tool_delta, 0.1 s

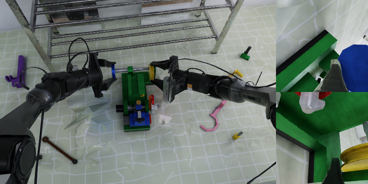R 57 607 409, -81 32 49, -4 -87 50, 58. L -91 598 406, 59 55 59, -6 -70 71, 52. Camera 676, 0 88 48, 100 0 0

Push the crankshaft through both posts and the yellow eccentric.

R500500500500500500459 L491501507500498501459
